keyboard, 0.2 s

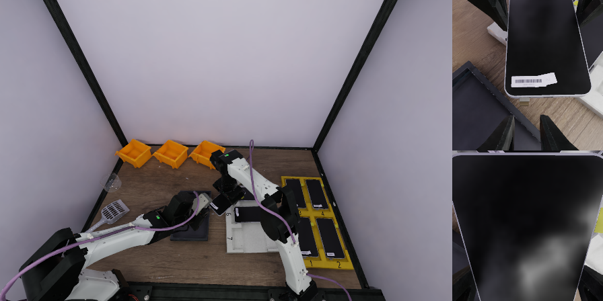R 19 756 432, 0 100 -2, 69 -1 -72, 76. L -76 752 367, 55 65 52, 68 0 -73, 19. Camera 859, 1 73 69, 100 -1 0

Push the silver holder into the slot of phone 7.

R> x41 L> f4 x19
